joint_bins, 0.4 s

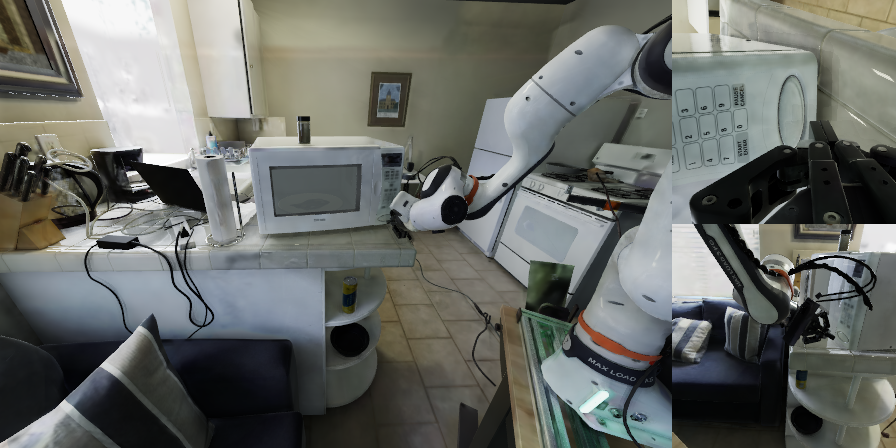R joints -15 2 -1 -141 -126 147 54, 551 -218 625, 62 -62 -48, -34 34 -88, 2. Camera 323 587 982, 45 -79 -41, -86 -50 2

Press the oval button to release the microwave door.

122 140 127 143 123 133 128 5
